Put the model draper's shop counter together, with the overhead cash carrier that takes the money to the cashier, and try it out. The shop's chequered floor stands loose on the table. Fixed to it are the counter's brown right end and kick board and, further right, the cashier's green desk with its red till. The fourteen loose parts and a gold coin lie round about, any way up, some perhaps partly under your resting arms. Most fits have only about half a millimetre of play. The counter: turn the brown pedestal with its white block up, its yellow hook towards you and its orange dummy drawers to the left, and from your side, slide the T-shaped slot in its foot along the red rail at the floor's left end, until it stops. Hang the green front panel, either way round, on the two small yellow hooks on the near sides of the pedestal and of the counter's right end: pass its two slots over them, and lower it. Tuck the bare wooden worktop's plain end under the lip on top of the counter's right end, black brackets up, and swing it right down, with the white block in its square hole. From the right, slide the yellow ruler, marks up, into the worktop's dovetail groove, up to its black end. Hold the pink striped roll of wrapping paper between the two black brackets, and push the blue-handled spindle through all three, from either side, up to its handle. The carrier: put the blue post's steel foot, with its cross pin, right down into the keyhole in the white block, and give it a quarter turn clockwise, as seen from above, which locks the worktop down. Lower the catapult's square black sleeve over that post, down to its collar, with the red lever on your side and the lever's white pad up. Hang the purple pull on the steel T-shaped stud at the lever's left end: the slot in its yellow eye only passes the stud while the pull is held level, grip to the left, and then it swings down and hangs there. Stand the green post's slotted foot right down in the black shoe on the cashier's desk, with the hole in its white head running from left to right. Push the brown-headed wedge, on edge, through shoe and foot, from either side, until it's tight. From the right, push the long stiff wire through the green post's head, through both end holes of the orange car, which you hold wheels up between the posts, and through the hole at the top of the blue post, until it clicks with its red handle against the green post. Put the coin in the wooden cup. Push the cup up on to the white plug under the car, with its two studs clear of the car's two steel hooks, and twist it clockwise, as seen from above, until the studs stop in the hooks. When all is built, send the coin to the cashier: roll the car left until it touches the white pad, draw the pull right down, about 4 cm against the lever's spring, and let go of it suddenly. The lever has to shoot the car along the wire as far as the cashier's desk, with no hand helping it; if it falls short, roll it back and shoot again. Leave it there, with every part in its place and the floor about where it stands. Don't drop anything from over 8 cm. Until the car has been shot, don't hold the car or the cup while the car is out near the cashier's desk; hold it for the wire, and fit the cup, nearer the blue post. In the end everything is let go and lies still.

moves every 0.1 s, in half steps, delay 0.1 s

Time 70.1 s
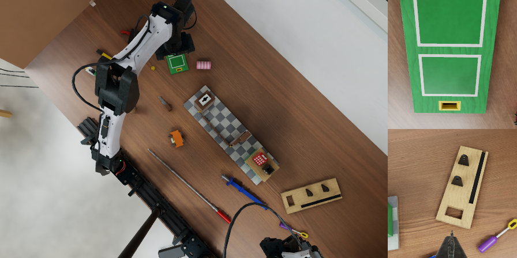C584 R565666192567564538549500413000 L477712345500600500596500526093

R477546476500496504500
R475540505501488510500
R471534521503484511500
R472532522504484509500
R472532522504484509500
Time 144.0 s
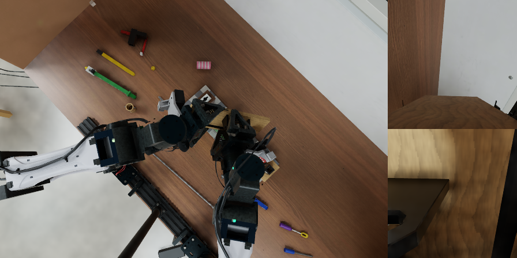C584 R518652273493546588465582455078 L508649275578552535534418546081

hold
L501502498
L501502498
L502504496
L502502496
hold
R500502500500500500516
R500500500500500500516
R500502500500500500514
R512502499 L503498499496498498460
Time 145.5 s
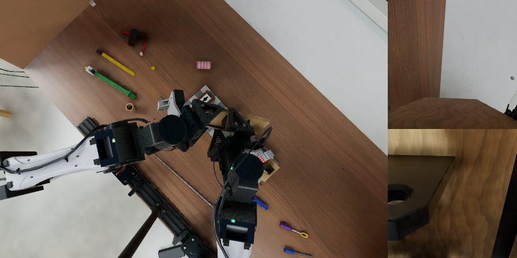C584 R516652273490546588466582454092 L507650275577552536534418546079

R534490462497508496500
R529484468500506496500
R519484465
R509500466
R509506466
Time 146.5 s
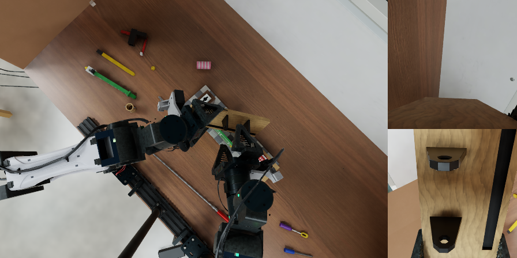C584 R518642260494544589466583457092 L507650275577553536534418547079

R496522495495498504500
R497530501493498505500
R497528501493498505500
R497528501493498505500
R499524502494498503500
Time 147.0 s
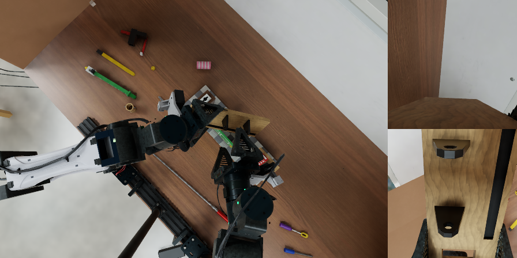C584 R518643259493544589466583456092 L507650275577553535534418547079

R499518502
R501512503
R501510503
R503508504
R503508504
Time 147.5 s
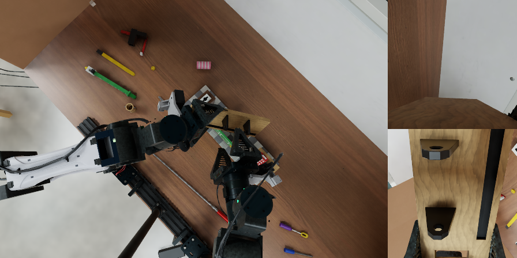C584 R518644259492545589466582455092 L508650275577552535534418547079

R501506503
hold
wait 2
L498494508494498503490
L495488518486494504490
L491500525485494510490
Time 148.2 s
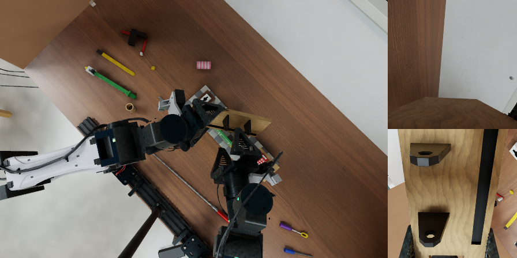C584 R518645260492546588465582454092 L508648275577553535535419547079

L489518528487496516490
L487530529485496519490
L485530528485496519490
L483524532486494517490
L480522532486494517490
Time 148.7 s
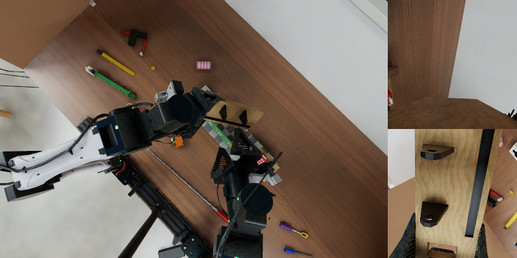C584 R518645260492546588465582454092 L505651282569564533541428556079

L479520534487492516490
L477520533485492515490
L476518532485494515490
L476516532485494515490
L469518540483494516490
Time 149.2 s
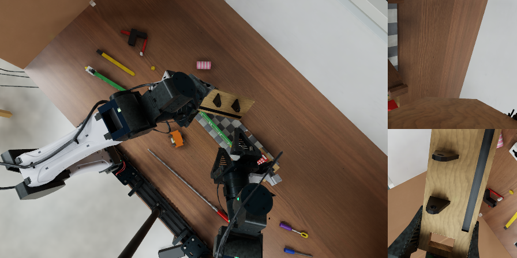C584 R518645260492546588465582454092 L501654289560574531544438565079

L463518548480492516490
R503514515494498478500 L446520571473494517490
R505528532486496458500 L436520586467494514490
R513556539475492437500 L444538595456508506490
R518558539473486424500 L463558589450524496490
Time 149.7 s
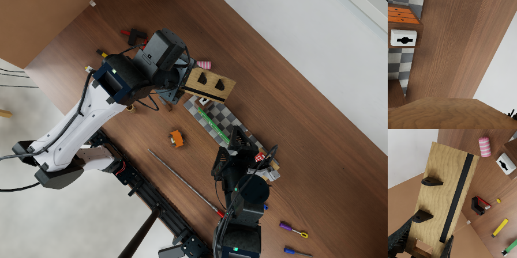C584 R518652262495554584473580447092 L490656305547585522543456579079

R522558530471480419500 L509586546441542484490
R523556528469476418500 L549602502437554473490
R522554523467470418500 L578610440433558468490
R518552521466468420500 L590610401430556469490
R516548517465464422500 L576588393437544473490
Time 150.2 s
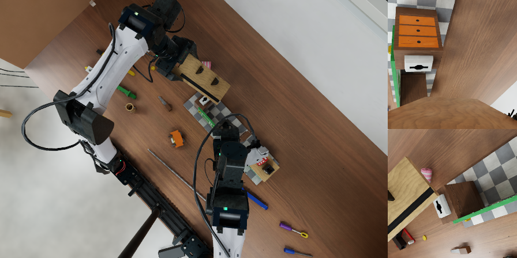C584 R520674266512576564521561424092 L494679315552582474561485578079

R515546515463462425500 L563576391442536478490
R515544510461460429500 L547564405448524483490
R516544509459460433500 L538560413451520490490
R515530501468466449500 L529550429463510493490
R515518497478474465500 L523542444474500497490
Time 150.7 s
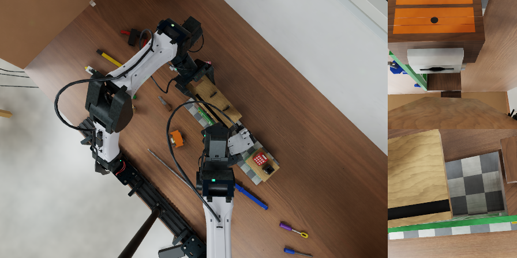C584 R522690264528585544557522421092 L505693300551567445575498567079

R512496499489484478500 L510522460482496499490
R508490502496492486500 L500508466480496503490
R506490506499496490500 L496500470482496504490
R503488506500498491500 L497498471483498502490
R503488506502498492500 L495500472485498503490
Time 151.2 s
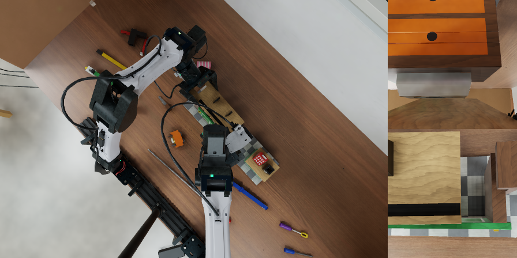C584 R523691263531586542563514424092 L507696299552565445574497567079

R503488506501498494500 L496500473486498501490
R501490507 L497500476487498502490
R500490509 L498496483491498500490
R498490508 L499492490
R497492505 L498492495
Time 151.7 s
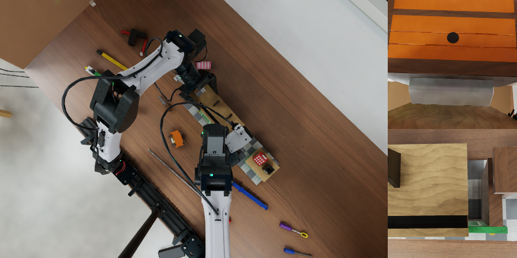C584 R523690264533585542564512425092 L506697296552562441574503568079

R498494504 L498492499
L498492499
L498494499
L498496499
hold
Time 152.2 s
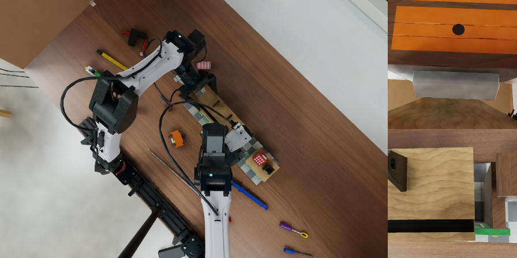C584 R523690264533584542565513425092 L506696296553561441573502568079

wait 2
L501504498
L504508497
L508508493
L514508491
L515506490
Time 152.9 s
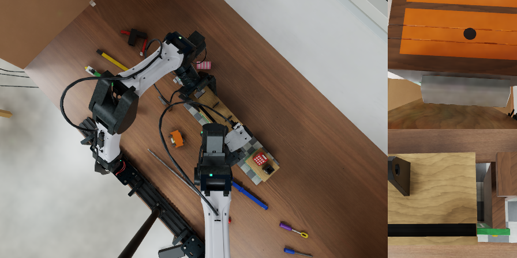C584 R523690264533584542565513425092 L506697294552561441573503568079

L514504491
L510502494
L509502496
L508500498
L507500499
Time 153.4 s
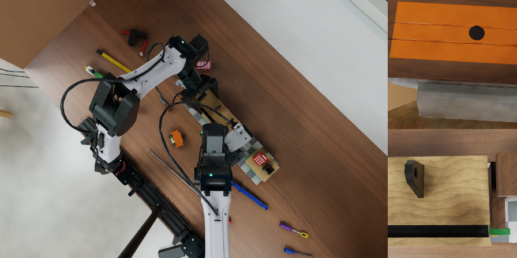C584 R523690264533584542565512425092 L508698292552562441573504568079

L505500503
L505500503
L505500503
L505500503
L504500502
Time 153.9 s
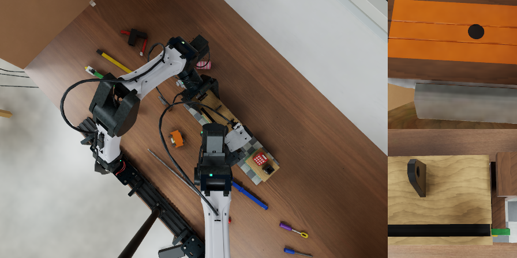C584 R523690264533584542565513425092 L508698292552562441573503568079

hold
hold
hold
L504500497
L505500498
L506500497
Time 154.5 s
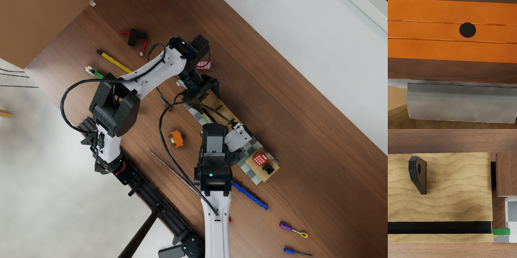C584 R523690264533584542565513425092 L509698292552562441573502568079

L505500496
L504500497
hold
hold
hold
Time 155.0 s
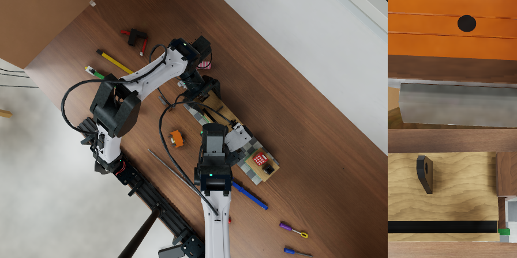C584 R523690264533584542565513425092 L510698292552562441574503568079

hold
L504502497
L507502495
L507502490
L509502487498502499490
L506502489
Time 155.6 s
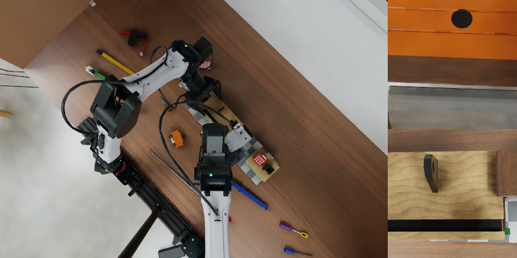C584 R523690264533584542565512425092 L511699291552562441574502568079

L503502495
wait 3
L497512505496500500490
L494522511495500497490
L491528516493498496490
L491534516491498495490
L491532516491500495490
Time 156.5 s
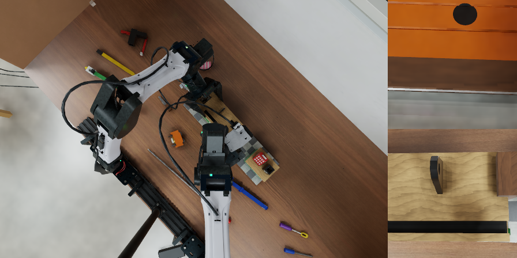C584 R523690264533584542565513425092 L511699290553560440574502567079

L493534512489500494490
L494536511489500494490
L497526505489500494490
L499516502490500493490
L499514502491500495490
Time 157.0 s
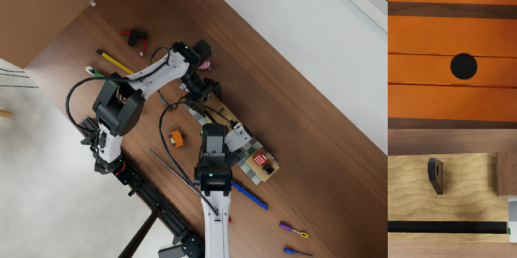C584 R523690264533585542565513425092 L511701290555556438574502567079

L498514504493500496490
L500514504493500496490
L500514504493500496490
L500514504493500496490
L500514504494500494490
L500512504495500497490
L500508504
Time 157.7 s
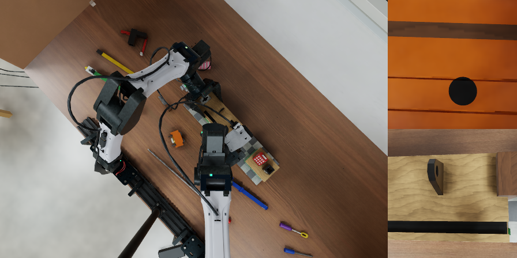C584 R523690264533585542565513425092 L511702290556554437574501567079

L500506504
L500506504
L500506504
L500506504
L500506504
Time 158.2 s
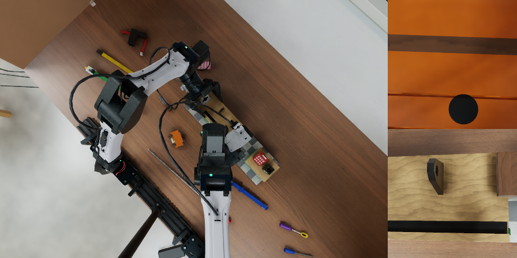C584 R523690264533585542565513425092 L511702290557552436574502567079

L500506504
L500506504
L500506504
L499506502
L497506501
L497506501
L497506501
L497506501
L497506501
L497506501
L497504501
L497504501
L498502499502500501514
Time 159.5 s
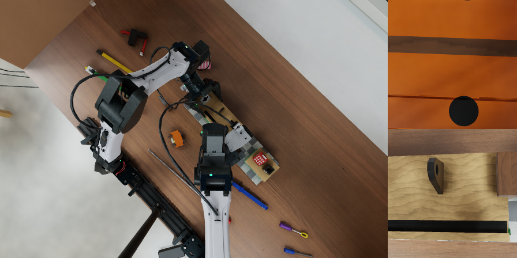C584 R523690264533585542565513425092 L511702290556552436574502567079

L500498500498500499514
L498498499498500499513
L500492496
L484476509499502497500
L464468524502504501500
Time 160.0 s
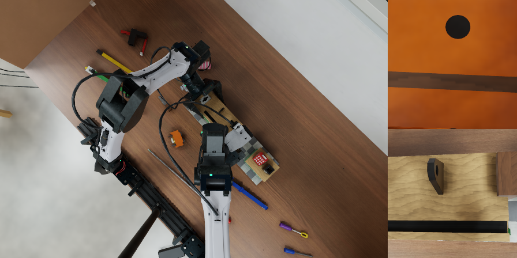C584 R523690264533585542565513425092 L511703291555554436575503567092

L453458541506504501500
L452458551509504500500
L445446548525506509500
L436436543539510516500
L405464546552510539500
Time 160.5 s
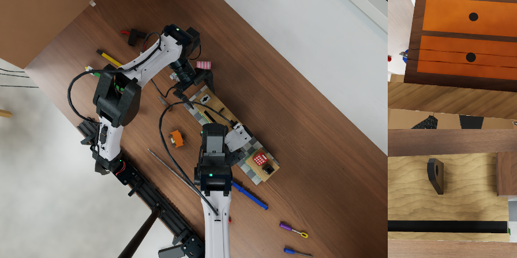C584 R523690264533585542565513425092 L501697299548561437575507565092

L373488554561510556500
L356512573569506567500
L350530580571504570500
L346538583569500574500
L343534581568496575500
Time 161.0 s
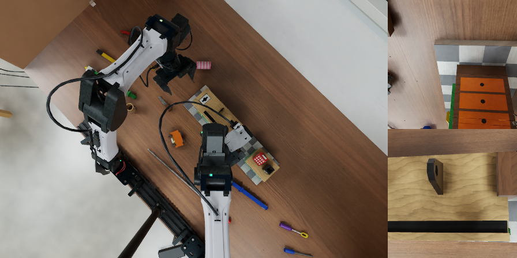C584 R523690264533585542565513425092 L478702314514595471577508563092

L342522583569492574500
L341510580569488574500
L340498573569484574500
L340488566569482574500
L342476553570478572500
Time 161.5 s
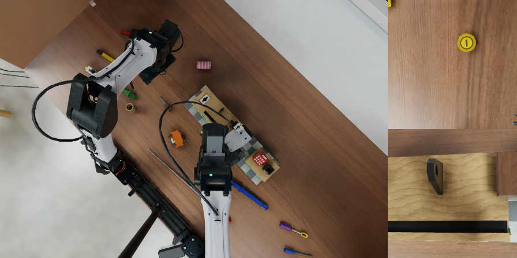C584 R523690264533585542565513425092 L453711331472595516570508571092

L343466543570476572500
L349464523568474568500
L353464507564472566500
L380494495540478551500
L407522491519486537500
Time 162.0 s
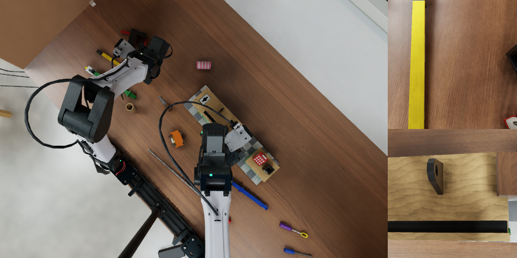C584 R523690264533585542565513425092 L429713339438564545557497582092

L442518489504492522500
L463516480493498517500
L480502482494500511500
L485498485495500509500
L486498483494500506500
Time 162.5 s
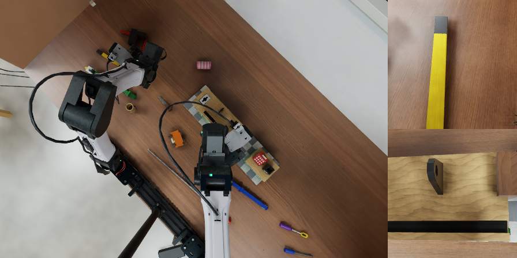C584 R523690264533585542565513425092 L423716340432557546554497584092

L488500484494500506500
L491500488
L492496493
L496494495
L496494498
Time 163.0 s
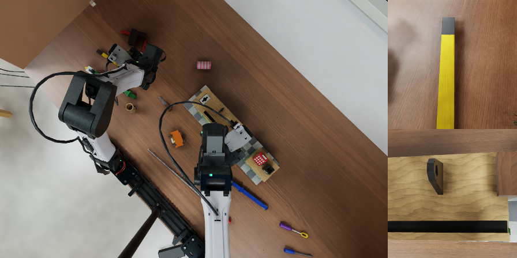C584 R523690264533585542565513425092 L422716338430556545555501584092

L500494500
L500494500
L500494500
L501494503
L501494503
hold
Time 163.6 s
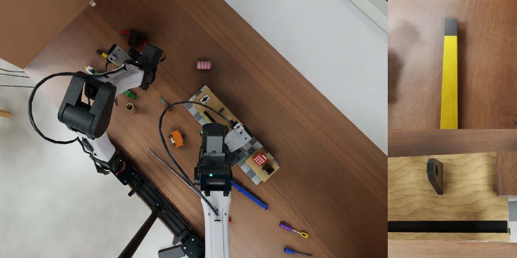C584 R523690264533585542565513425092 L422716338430556545555501584092

hold
hold
hold
hold
L502500501501500498460
L502500501501500498460
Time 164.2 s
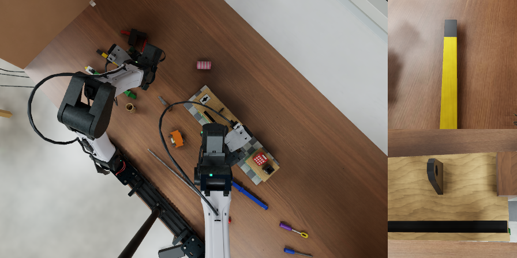C584 R523690264533585542565513425092 L422716338430556545555501584072

L502500501501500498466
L500500500500500500485
L500500500500500500492
hold
hold
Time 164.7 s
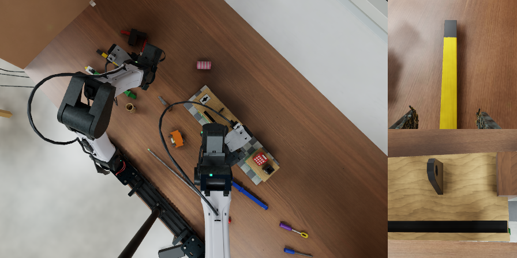C584 R523690264533585542565513425092 L422716338430555545555501584038

hold
L489518512497502496500
L479532523496504495500
L478540520493506496500
L477548508487508500500
L479552505483506502500
L480552503485506503500
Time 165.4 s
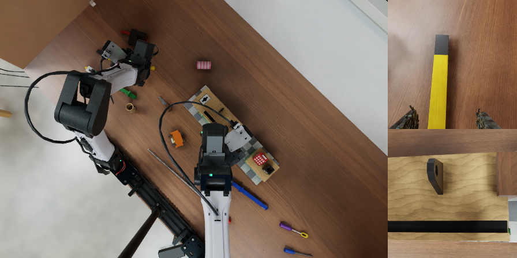C584 R523690264533585542565513425092 L417716343431555547554496584038

L485548503487504502500
L491542500488504501500
L490540497488502501500
L490538497490502501500
L488538498493502501500
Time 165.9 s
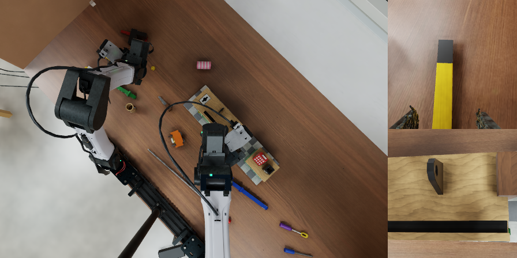C584 R523690264533585542565513425092 L413719344430555546554498584038

L486540497493500501500
L489540494490500501500
L495538493490502501500
L501532494491502500500
L501530494491502500500
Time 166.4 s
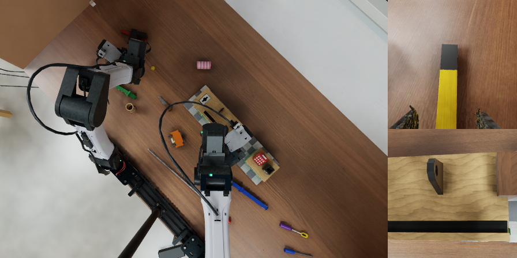C584 R523690264533585542565513425092 L411720345430554546553498585038

L501530494491502500500
L501530494491502500500
L501524494493502501500
L502514496
L503506499
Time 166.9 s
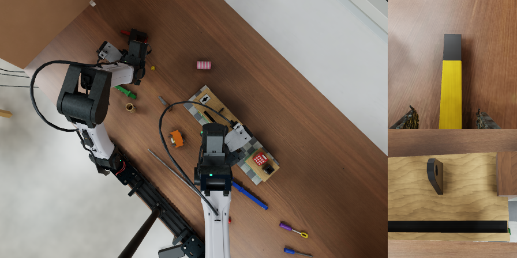C584 R523690264533585542565513425092 L411724344430556544554501584038

L502504501
hold
hold
hold
L500500500500500500462
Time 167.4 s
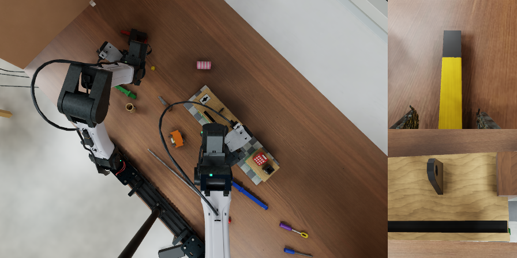C584 R523690264533585542565513425092 L411724344430556544554501584038

L500500500500500500462
L500500500500500500486
L500500500500500500487
L500500500500500500487
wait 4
R500500509498476504460 L506456510506500497490
R497498519497452510460 L511410522511500492490
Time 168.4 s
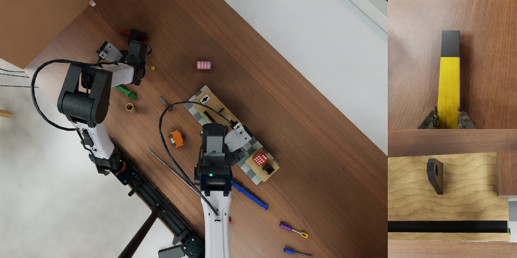C584 R523690265532585542565513425082 L411724344430556544554502584014

R489474528503424506465 L552388535522508471490
R489448533511408501483 L595374556540514451490
R482436533519398494492 L627398543541522431490
R480428532526394489500 L649428523536528420490
R482424525532396483500 L659436513530534414490
